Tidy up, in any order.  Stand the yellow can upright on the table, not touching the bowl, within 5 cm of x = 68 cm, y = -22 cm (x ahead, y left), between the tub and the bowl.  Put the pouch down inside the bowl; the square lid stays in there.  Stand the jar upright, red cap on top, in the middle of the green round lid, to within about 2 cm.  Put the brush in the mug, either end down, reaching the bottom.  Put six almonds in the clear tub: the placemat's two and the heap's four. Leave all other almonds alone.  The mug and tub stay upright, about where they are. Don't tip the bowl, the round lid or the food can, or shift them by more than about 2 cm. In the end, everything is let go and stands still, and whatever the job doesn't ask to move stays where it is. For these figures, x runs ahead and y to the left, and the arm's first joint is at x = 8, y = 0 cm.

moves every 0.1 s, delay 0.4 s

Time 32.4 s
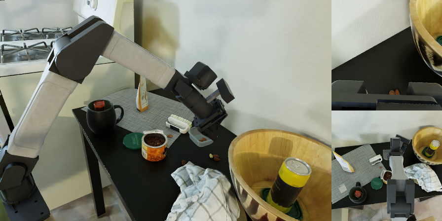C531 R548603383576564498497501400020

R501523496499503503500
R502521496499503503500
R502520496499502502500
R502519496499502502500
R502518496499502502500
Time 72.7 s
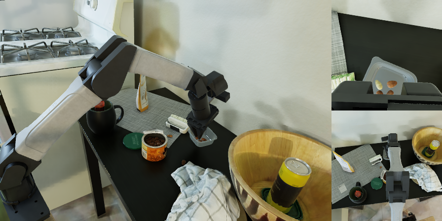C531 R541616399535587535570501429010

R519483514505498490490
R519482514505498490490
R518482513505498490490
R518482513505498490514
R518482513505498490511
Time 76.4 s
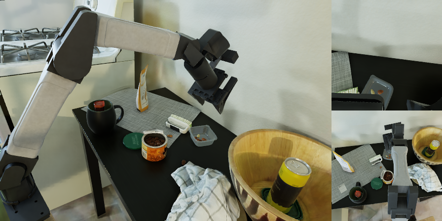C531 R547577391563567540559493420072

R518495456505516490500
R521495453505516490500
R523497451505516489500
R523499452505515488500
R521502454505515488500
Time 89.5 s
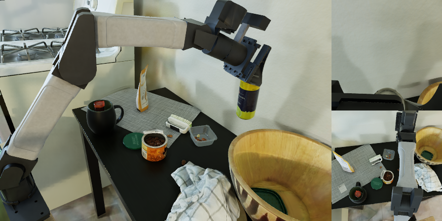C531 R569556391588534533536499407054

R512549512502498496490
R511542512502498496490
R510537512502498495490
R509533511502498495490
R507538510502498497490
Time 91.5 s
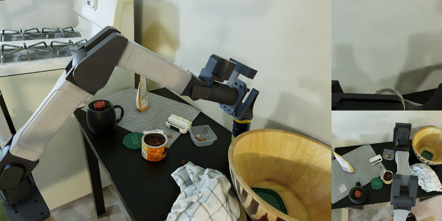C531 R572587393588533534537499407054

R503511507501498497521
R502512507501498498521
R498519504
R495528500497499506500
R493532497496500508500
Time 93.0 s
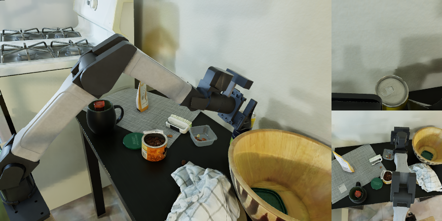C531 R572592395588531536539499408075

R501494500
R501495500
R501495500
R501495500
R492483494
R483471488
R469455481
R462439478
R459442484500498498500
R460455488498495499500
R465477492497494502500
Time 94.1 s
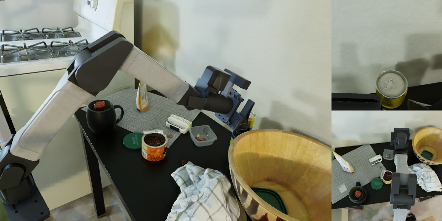C531 R567590393587534536539499408075

R461501496493490506500
R456513500489487509500
R456513502489486509500
R453507505488485508500
R451502508489483506500
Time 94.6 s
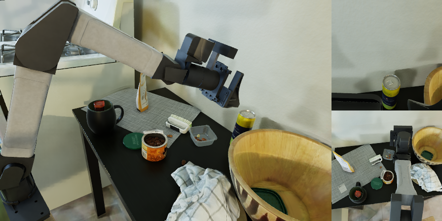C531 R553569388586530540543497410075

R455502508490484506500
R454504506489483506475
R453507505489482506475
R454509504489483507487
R452509505489483507508
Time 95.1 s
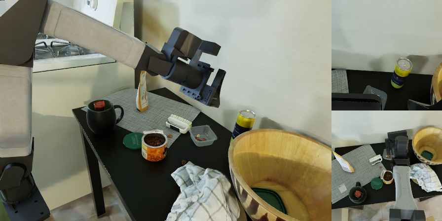C531 R537571390575544549559490420075

R451507506489482506500
R454507504490483506500
R453507503490483506500
R452507503490482506500
R454508502490484506500
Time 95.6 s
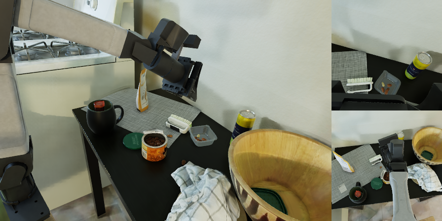C531 R522570392561554557574485435049

R452507503490482506500
R451507502490482506500
R455507501491483506500
R453506501491483506500
R451506501491482506500
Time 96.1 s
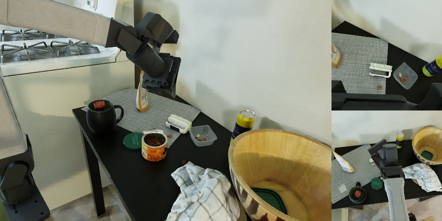C531 R506570396546564562587483454049

R455506501492483506500
R454505501492483506500
R453504501492484505500
R454503501493484505500
R452501501494485504500
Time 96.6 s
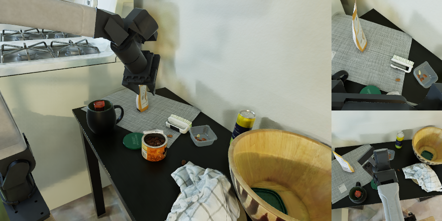C531 R489571398527573563596484476049

R453502500494486504500
R452503500494486505500
R466504499495491504500
R472510498495491504500
R475514498495491504500
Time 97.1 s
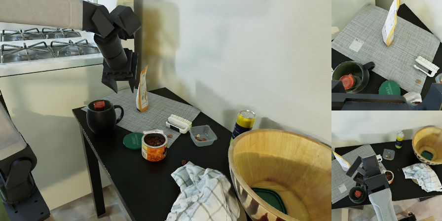C531 R472571401511578561599488498049

R474515499495490504500
R475512500496490503500
R481510501497492502500
R488510500497494502500
R492511500498495502500
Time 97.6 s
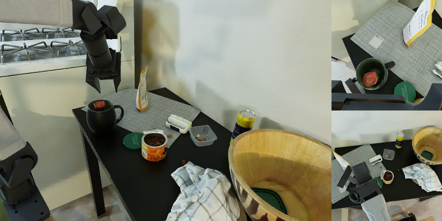C531 R460574402499582557599493512049

R495512500498495502500
R495514501498495502500
R496514502498495502500
R496515503498495502500
R497514503498496502500
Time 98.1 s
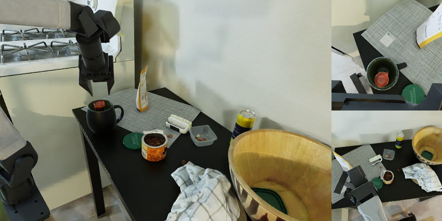C531 R455577402493584554598495520049

R498511504499497502500
R499508504
R499506505
R500506504
R500506504
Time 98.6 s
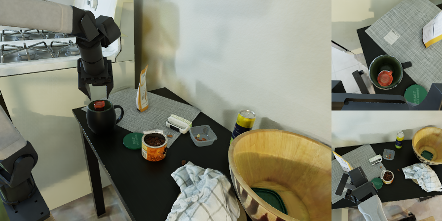C531 R454579402490585553597496524049

R500506504
R500504503
R500501502
R500499502
hold
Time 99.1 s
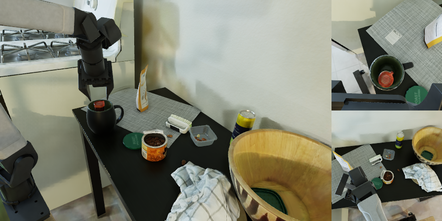C531 R454581402488585552597498525049

hold
hold
hold
R496506509500505500500
R493511518500509500500
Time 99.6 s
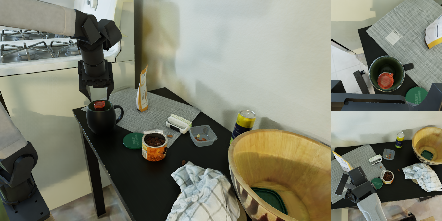C531 R454581403488584552597498525049

R494511517500509500500
R498514515499512500500
R502513512500513499500
R502513511500513499500
R502513508499509499500
R504512505500507499500
R505511503500506498500
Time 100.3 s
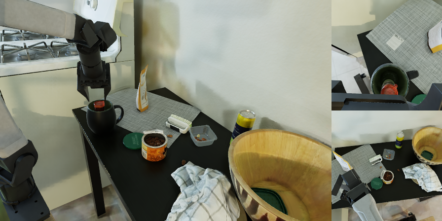C531 R450585409491584553598498520049

R504509500499504499500
R504508500499504499500
R504508500500503499500
R504510499499503499500
R503511498499503499500
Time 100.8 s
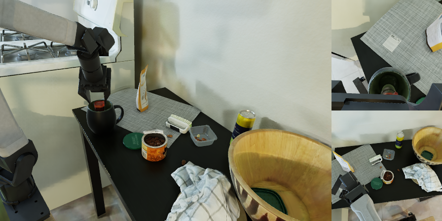C531 R450590411493584554599499514049

R503507499499503499500
R503505499499503499500
R503502499499503499500
R503502499
R503502498
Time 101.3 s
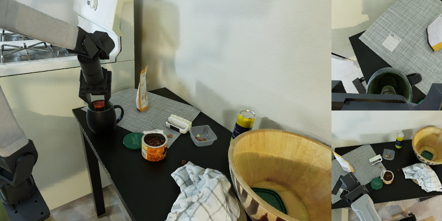C531 R450592411494584554599499514049

R503502498
R503502498
R502502498
hold
hold
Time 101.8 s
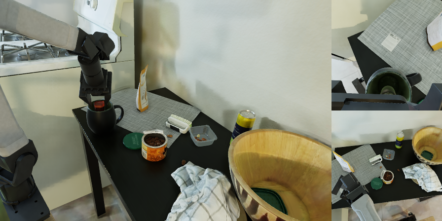C531 R450592411495584554599498513049

hold
hold
hold
R500500500500500500460
R500500500500500500460
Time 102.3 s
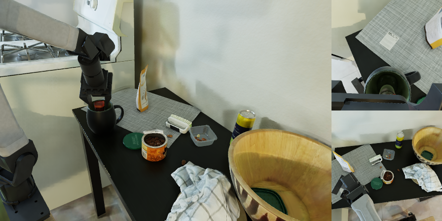C531 R451593411496585553599498511049

R500500500500500500464
R500500500500499500468
R500500500500499500468
R500500500500500500468
hold
hold
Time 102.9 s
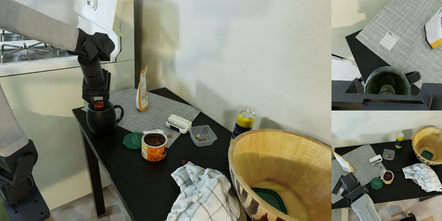C531 R451593411496585553599498511033

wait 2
R500484501
R499468503
R499444504
R499427505
R497420502
R493424495
R504441484495504502490
R517457475494509503490
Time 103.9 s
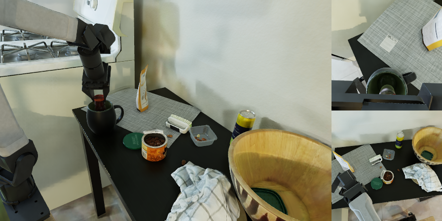C531 R452580413497584555599497511033

R529481469493512504490
R537495468494515504490
R537503472495514503490
R535504478498513502490
R536503482500512500490
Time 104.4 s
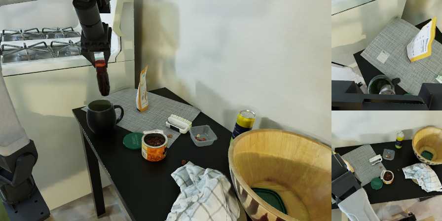C531 R458556413502582557600495505033

R537504484501513500490
R533515488501514499490
R530526492502516499490
R525530495502516499490
R519529500503515498490
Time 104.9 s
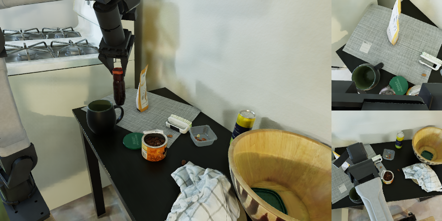C531 R474559402510585551599498483033

R517527505505515495490
R513529507506514495490
R511526507506510494490
R511517509507507493490
R512505511508504492490
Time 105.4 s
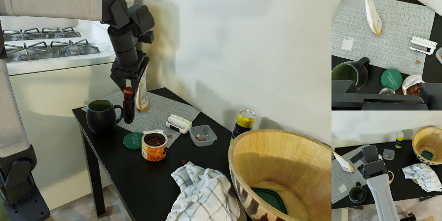C531 R481575397516588545594501466033

R512501511508503493490
R511499510507502494490
R508498508506501495490
R506499507505501495490
R505499506504501496490
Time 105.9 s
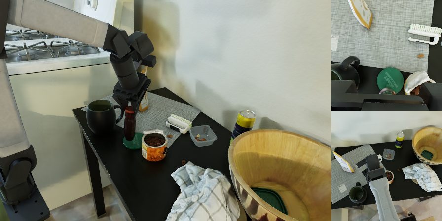C531 R481589396520588543591500459033

R505499505504501497490
R505495505504501497490
R505494505504501497490
R504493505503501497490
R503493504503501498490
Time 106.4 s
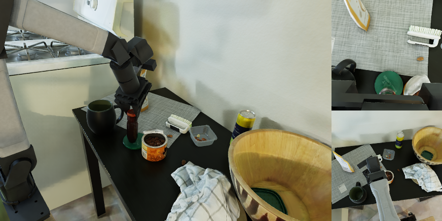C531 R482592397522587545591499458033

R503496504503501498490
R503499503503501498490
R502502503
R502502503
R501502501
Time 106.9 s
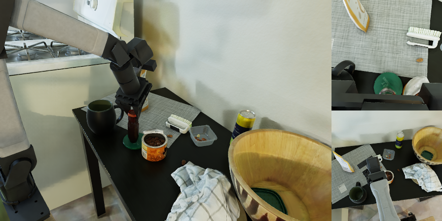C531 R483593398523586546591498458033

hold
R499502500500500500526
R498502500500500500526
R499502500500500500525
R499500499500500500505
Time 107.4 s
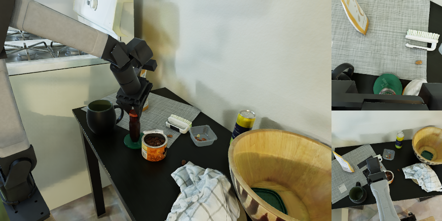C531 R484593398524584548591498458033

R501498501
R500498501
R500498501
R500498500
R500498500
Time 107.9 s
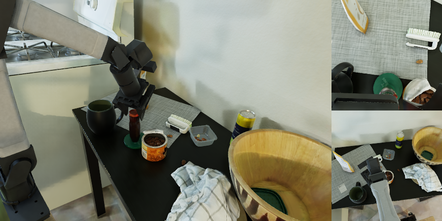C531 R483594398524585547590498458057

R500498500
R500498500
R500498500
R500498500
hold
R500498500
R500498500
R500498500
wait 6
R500484500
R500468500
R500450504502500499500
R498441507504500499500
R494459510510499498500
R490480513515498498500
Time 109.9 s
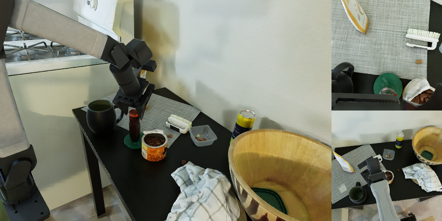C531 R483591398524585547590498457057

R487498518519496498500
R490503527523495497500
R496498536526494494500
R499491541529493491500
R500485544531492489500
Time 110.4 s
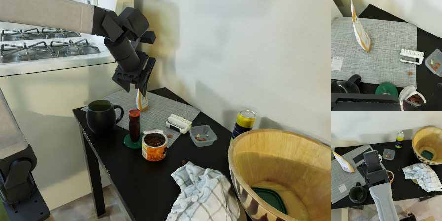C531 R483574401530575559590498457057

R500483543531491489500
R500481545531490488500
R499480546531489488500
R499483546528489488500
R499489543524489490500
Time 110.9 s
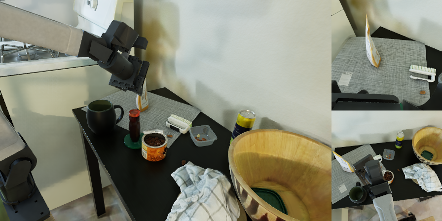C531 R481576410531552579592503462057

R499496536519491492500
R498498529515492494500
R498500523512494495500
R498502518509495496500
R497507514507495497500
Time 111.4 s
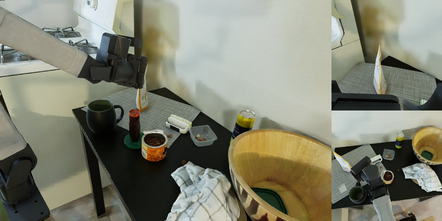C531 R482573423527523593596501472057

R496511512505496498500
R496513511504496499500
R495514511503496499500
R495513509502496499500
R495512506501496500500
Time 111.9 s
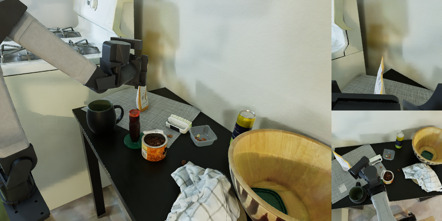C531 R483572429525510596597499475057

R495511504500497501500
R495512503
R495513502
R495514502
R495513501
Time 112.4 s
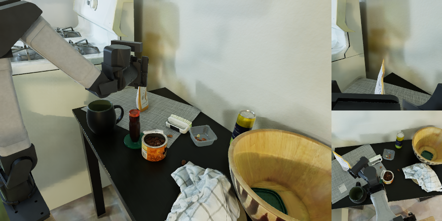C531 R483573432523506597597498477057

R496509501
R498503501
hold
hold
hold
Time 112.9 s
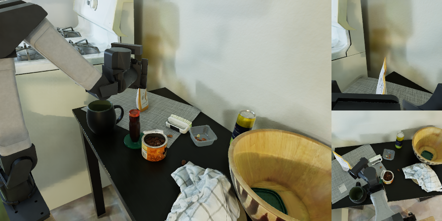C531 R482576432521507597598499479057

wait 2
R503506513500499500500
R505511524
R505510526500498500500
R507501526
R510491524504501497500
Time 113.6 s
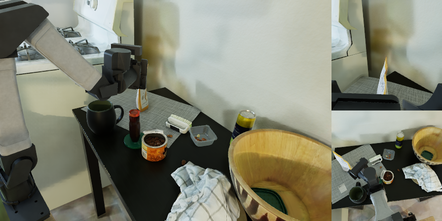C531 R482577433521507598598499479057

R511488524504501496500
R509491520503501497500
R509493516502502498500
R509493513502502498500
R509493513502503498500
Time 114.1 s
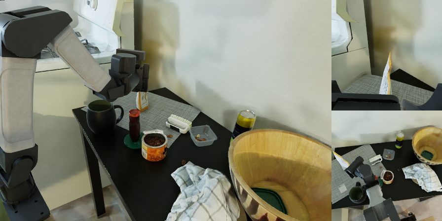C531 R482583443516509598599500484057

R508492512502502498500
R508492512502502499500
R508492512502502499500
R508492509502503499500
R507493506501503499500
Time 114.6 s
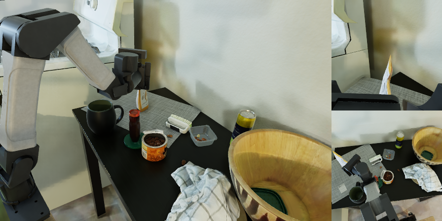C531 R483584447516508598599500484057

R506494504
R506493504
R506493503501502499460
R506493503501502499460
R506495503501502499460
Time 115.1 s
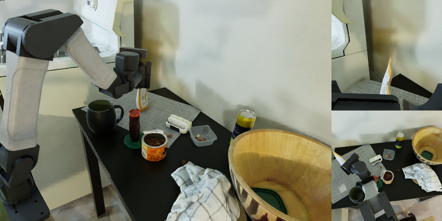C531 R483583449516508598599500484057

R504498501500501500478
R502500500500500500493
R501500500500500500494
R501499500500500500495
R501500500500500500495
